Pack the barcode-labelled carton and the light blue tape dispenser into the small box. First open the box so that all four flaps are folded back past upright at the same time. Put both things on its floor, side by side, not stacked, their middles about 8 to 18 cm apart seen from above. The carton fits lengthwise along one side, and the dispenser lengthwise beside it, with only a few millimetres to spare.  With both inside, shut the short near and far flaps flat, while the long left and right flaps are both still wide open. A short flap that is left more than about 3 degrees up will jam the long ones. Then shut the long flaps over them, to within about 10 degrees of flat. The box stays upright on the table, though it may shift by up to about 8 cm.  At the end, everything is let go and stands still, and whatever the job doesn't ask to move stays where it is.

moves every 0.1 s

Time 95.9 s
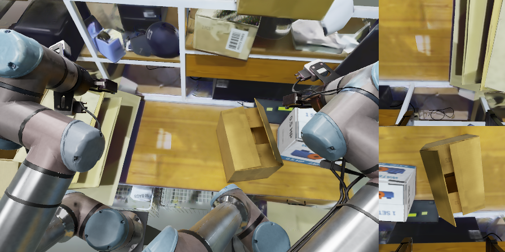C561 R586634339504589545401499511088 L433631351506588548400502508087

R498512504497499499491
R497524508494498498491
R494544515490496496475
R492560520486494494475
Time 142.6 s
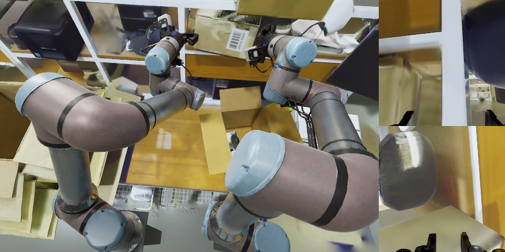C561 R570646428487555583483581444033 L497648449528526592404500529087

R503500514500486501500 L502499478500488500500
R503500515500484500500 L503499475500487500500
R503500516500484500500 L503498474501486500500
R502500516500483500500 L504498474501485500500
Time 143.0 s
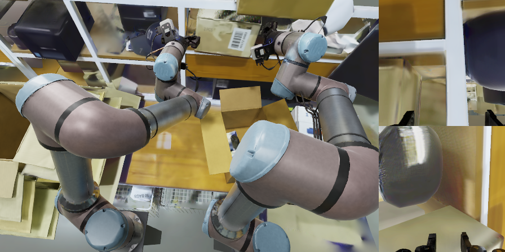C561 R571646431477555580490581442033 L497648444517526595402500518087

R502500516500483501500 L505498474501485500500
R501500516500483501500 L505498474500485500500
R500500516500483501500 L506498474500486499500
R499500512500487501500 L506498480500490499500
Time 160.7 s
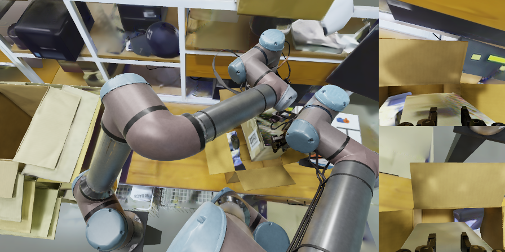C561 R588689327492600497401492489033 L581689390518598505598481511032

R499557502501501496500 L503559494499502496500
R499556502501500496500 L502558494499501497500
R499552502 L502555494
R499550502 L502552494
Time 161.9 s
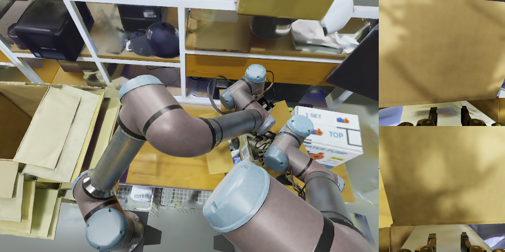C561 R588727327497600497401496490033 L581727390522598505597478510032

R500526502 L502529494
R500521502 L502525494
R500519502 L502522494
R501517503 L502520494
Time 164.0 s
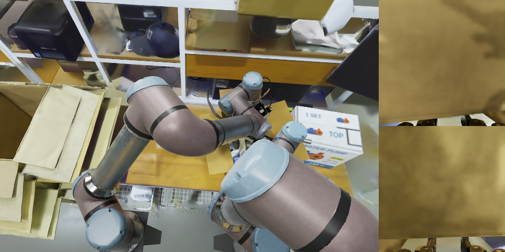C561 R588736327497600497401496490033 L581735390522598504597478510032

R501479499 L496480501
R501468499 L493467501
R502459500 L491454501
R503448498501500501488 L487442503500500499486
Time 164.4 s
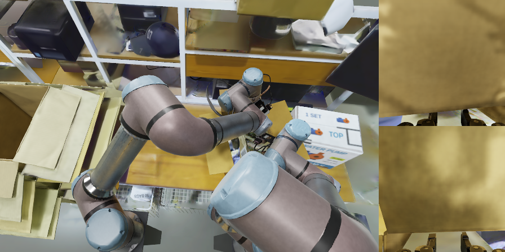C561 R588729326497600497401496490033 L579730390521598503597479510032

R504439496501500501488 L484435504499499499486
R508440494503495504481 L475438506496492496480
R512443491505490506481 L467444508492486493480
R519456489509480510485 L453456509486474488488
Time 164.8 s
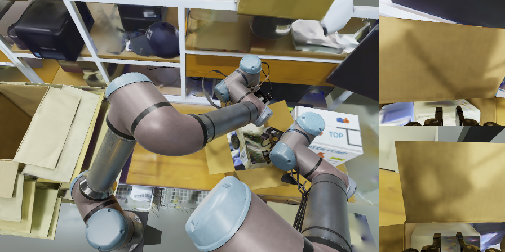C561 R590716325494600499401494486019 L574715392524597502596476516016

R524467488513472514490 L441467510481465485490
R530476487517464518491 L431475511476458481492
R535482486519458521494 L425479512473453479493
R538484485521454523492 L422481513472451478492
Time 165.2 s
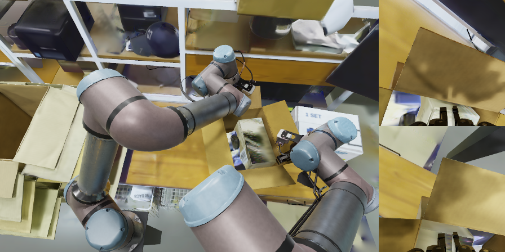C561 R597709322479597507411483458010 L558709394538592495581469551007

R540486484522452524493 L422482514472450478493
R540488482523452524492 L431488516473452478494
R539490481523452524493 L441494519474453479495
R533500477523453525494 L455506526473453479500
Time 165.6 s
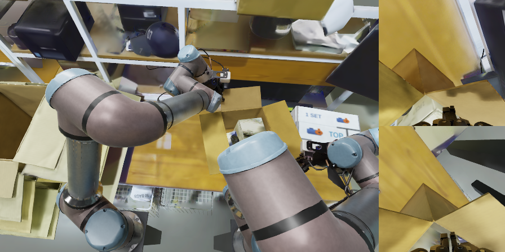C561 R606706318456589510439478424003 L541706398557582495547473584001

R528509473523453525500 L467516532473452478500
R522520469523452525500 L477524535473454479500
R518529464523452525500 L483528535474456480500
R513531465521456523500 L495528530479465484500
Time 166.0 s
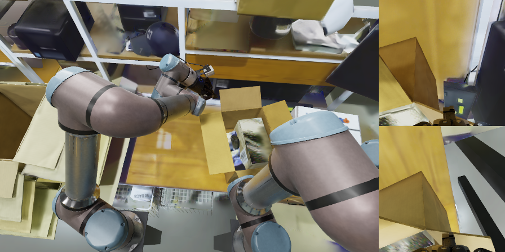C561 R612709312438578504473484405001 L535710405570572502512486598000

R510531467519460521500 L506528525484473487500
R498530472514469516500 L520528519490483492500
R488529477511477512500 L532528514494490495500
R476528483507486508500 L532516508497495497500
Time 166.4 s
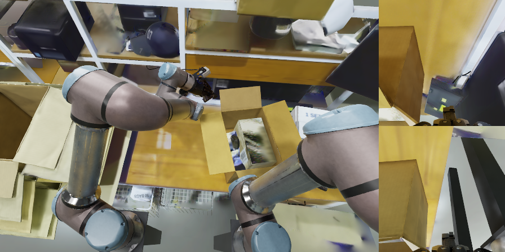C561 R613717304426566493507497400001 L538718411576565509489499599000

R467527487504492505500 L528505503499497499500
R469516492502496503500 L520489496
R474505496 L513477492
R482487502 L509467486
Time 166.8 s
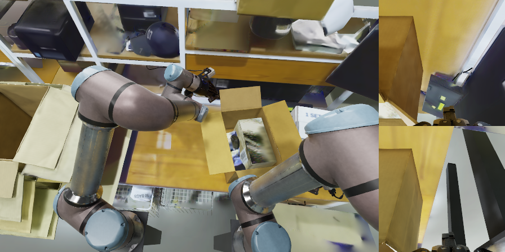C561 R606722302424564491512500401001 L543718412576565510487500599000

R488472506 L506460482500500501500
R491456516500499499500 L507456468499500504500
R493445525500500498500 L508453456499500507500
R493445538500500494500 L510459447498500511500
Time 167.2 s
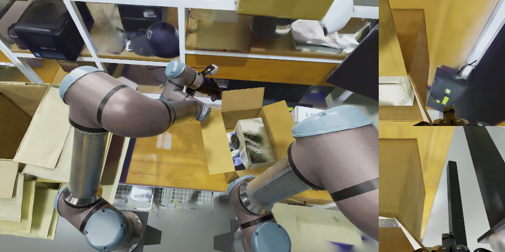C561 R603715304424564490513500401001 L545709406575566510487500599000

R491447548501500491500 L512467442498500513500
R488460557501500487500 L512480445498500514500
R485471562502500484500 L512490449499500513500
R485484558502500484500 L512499455499500513500
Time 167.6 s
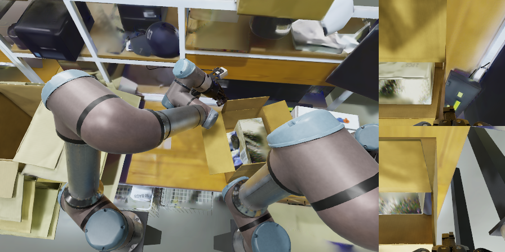C561 R601703317431571491513500401001 L548702392566575508487501599000

R486494552502500485500 L511505460499500512500
R486505548502500486500 L511511462499500512500
R486513546502500486500 L512516463499500512500
R484527546502500484500 L512523464499500513500
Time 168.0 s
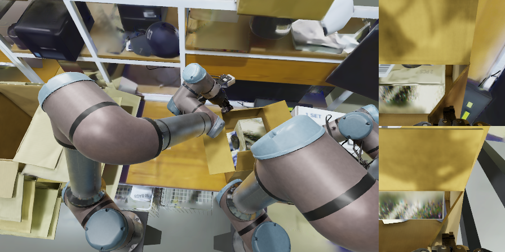C561 R597703330440580492513500401001 L551704383558581507487500599000

R482539546503500482500 L513529465499500514500
R483544538502500483500 L512537469498500514500
R485546531502500484500 L512542473498500514500
R488544521502500487500 L510544479498500513500
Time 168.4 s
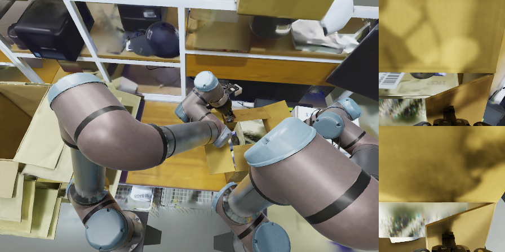C561 R594713339452587494512500401001 L554712375549587506487500599000

R490542514501500489500 L509545484498500512500
R493531508501500492500 L506534490499500509500
R495521505500500495500 L505522494500501506500
R497512502500500497500 L503512497500501503500
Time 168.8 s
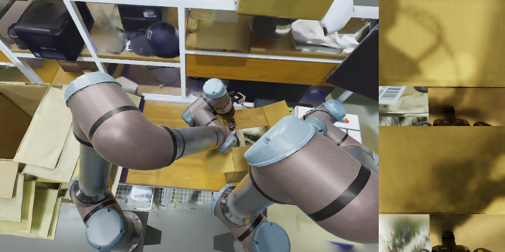C561 R592721342459591495512500401001 L556721372541591505487500599000

R498506501 L502506498
R499503500 L501503499
R499502500
hold
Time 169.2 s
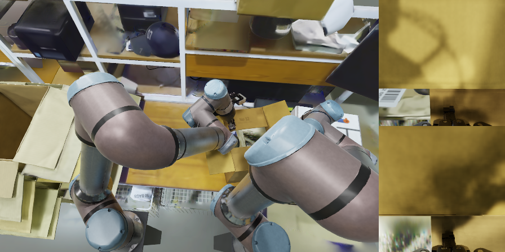C561 R592722342460591495512500401001 L556722372540591505488500599000

hold
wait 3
R502489500 L493490499
R503479500 L486481499
R506463500 L471475496500499496500
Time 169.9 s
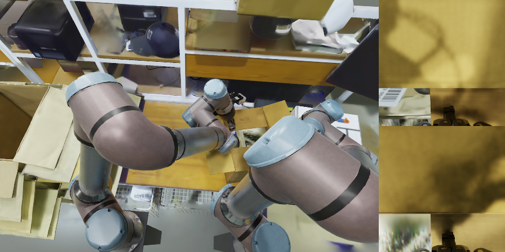C561 R591720342459591494513499401001 L555720372541591505488500599000

R509450501 L457472494501499493500
R516450500500500502500 L437475490502499485500
R522453498500500504500 L421477487503500478500
R537462495500500508500 L409481484503500473500
